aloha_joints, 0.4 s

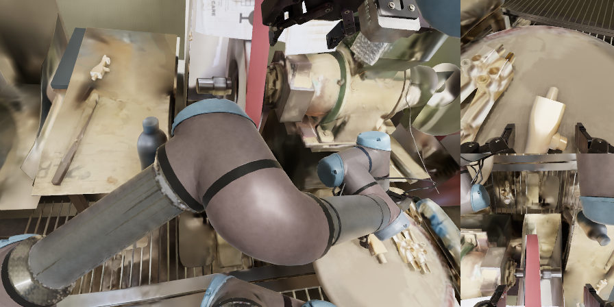R joints 67 -125 95 -86 -78 -21, 353 -174 534, 48 2 -87, -3 100 0, 88. L joints 17 -34 62 -123 -126 263, 221 -553 27, -54 -24 -81, -41 91 0, 72. Camera -6 5 722, 60 -20 -77, -12 -98 15
[0.300, -0.600, 1.090, -2.140, -2.200, 4.584, 0.82, 1.174, -2.174, 1.659, -1.509, -1.365, -0.369, 1.00]

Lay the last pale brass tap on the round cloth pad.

[0.298, -0.654, 1.113, -2.156, -2.193, 4.503, 0.82, 1.174, -2.174, 1.659, -1.509, -1.365, -0.369, 1.00]
